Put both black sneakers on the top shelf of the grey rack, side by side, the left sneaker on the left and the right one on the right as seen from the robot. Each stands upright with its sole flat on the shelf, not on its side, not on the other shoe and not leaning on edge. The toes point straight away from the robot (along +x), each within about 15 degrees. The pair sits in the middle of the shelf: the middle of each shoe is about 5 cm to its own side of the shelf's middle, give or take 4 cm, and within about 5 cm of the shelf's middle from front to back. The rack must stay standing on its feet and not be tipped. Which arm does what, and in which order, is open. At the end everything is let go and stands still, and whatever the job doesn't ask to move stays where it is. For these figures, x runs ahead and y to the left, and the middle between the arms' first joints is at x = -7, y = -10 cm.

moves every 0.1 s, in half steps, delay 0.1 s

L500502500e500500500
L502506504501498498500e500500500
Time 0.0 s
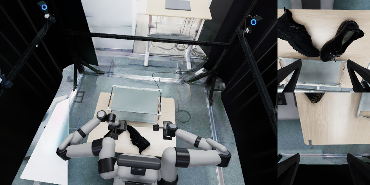C556 R551799353502600502511498599089e599711293 L461799359502600496400503508089e394741306

L502510508505498496500e498498499
L503514514506498494500e498494499
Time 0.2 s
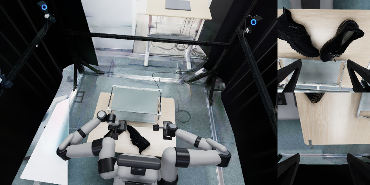C556 R551799353502600502511498599089e599711293 L461800359503600497400503509089e394741306

L498520518507498493500e498494499
L500524519508498491500e497494498
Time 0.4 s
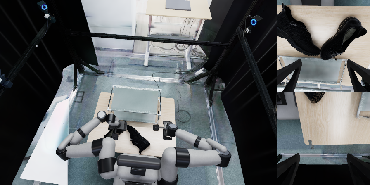C556 R551799353502600502511498599089e599711293 L461802361505600500401505509089e393740306

L492526523510498492500e497490498
L492530521511500490500e497490498
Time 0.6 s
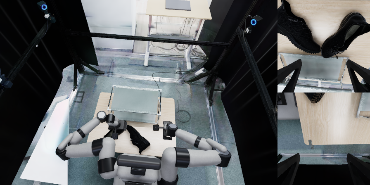C556 R551799353502600502511498599089e599711293 L461804364508600504401507509089e393739306

L491532522511502490500e496488495
L487534520509504489500e497490498
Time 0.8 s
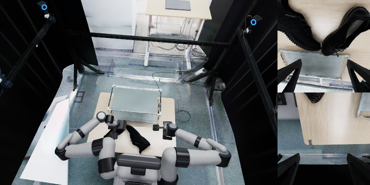C556 R551799353502600502511498599089e599711293 L460807366511599509401510510089e393738306

L485532519511506490500e497488498
L481528519512510489500e495484497
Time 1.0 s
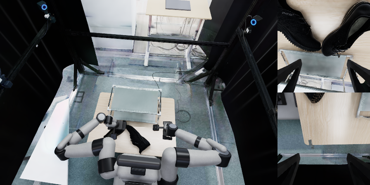C556 R551799353502600502511498599089e599711293 L459810368515598513402513513089e392737305

L479530510509512489500e496484495
L476528508508514491500e496486495
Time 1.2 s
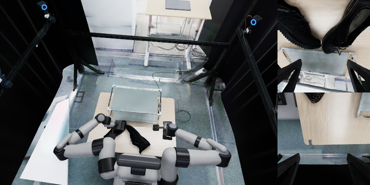C556 R551799353502600502511498599089e599711293 L457812370519597516403516518089e392735305

L477528499507516493500e496486495
L475526494505518492500e496486495
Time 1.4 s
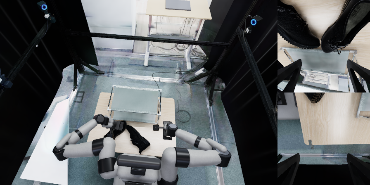C556 R551799353502600502511498599089e599711293 L455814371523596518405518525089e391734305

L473524487503520492500e498486496
L471524482500520493500e498486496
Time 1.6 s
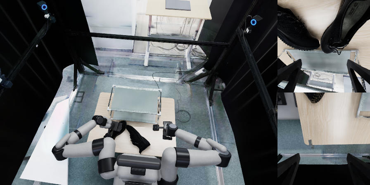C556 R551799353502600502511498599089e599711293 L452816370527595518408520532089e391732304

L472522477497520493500e498488496
L471520475494518494500e499490497
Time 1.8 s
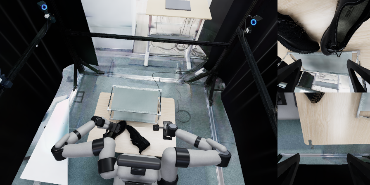C556 R551799353502600502511498599089e599711293 L450818368530594516411522539089e391731304

L472518473493518496500e499490497
L473516471492518497500e499490497
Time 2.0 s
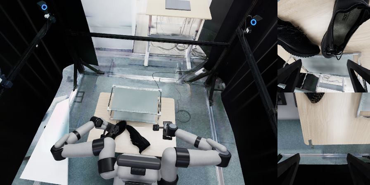C556 R551799353502600502511498599089e599711293 L447820365532594512414524545089e391730304

L476510475495516497500e499490497
L476502482497514498500e498488499
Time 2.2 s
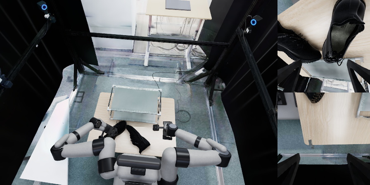C556 R551799353502600502511498599089e599711293 L445821363534594508417526549089e391729304

L480504480494510498500e498492499
L486504484494508498500e498498499
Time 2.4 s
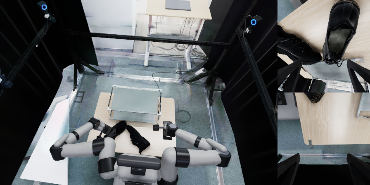C556 R551799353502600502511498599089e599711293 L442821362534594506419526553089e391728303

L491506487496504500500e500500500
L495504492e500500500
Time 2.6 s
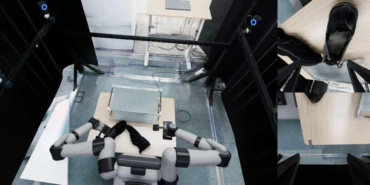C556 R551799353502600502511498599089e599711293 L442821360534594504420527554089e391728303

L498502496
hold
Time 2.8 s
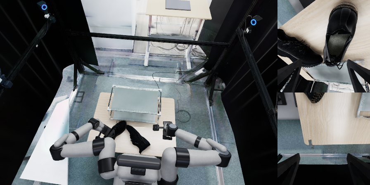C556 R551799353502600502511498599089e599711293 L442822360534594504420527554089e391728303

hold
hold
L500512500498500499478
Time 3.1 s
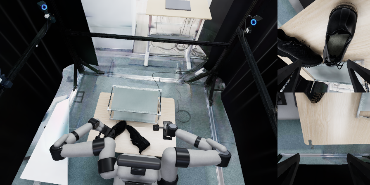C556 R551799353502600502511498599089e599711293 L442822360534594503420527554089e391728303

L503522499498500499478
L508530498499500497465
